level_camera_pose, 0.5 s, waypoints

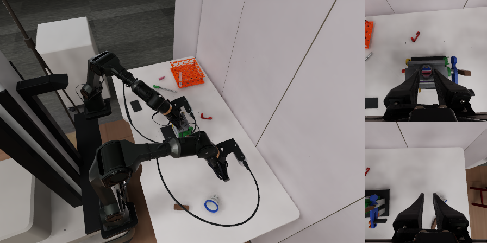R 150 759 394, 41 90 15, 34 0 -94, 22. L -9 811 663, 43 86 27, 38 10 -92, 31. Camera 959, 0 78 63, 100 0 0
R538690349541590515534500406022 L498703416543586527538510408031

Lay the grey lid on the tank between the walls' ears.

R538690349541590515534500406021 L498704417547586519538500407000
